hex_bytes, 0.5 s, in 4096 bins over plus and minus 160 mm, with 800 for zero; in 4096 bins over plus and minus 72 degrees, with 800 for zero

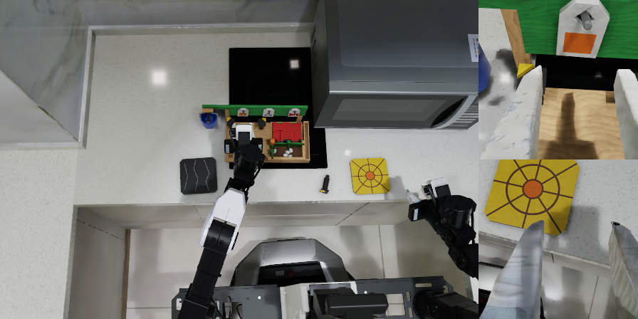R 478 1170 257, -18 63 76, 97 0 23, 40. L 10 1222 461, -1 35 94, 100 0 1, 41. Camera 1336, 0 96 28, 100 0 0

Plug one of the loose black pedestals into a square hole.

80080080080080080098E7C192572479D772A2150E
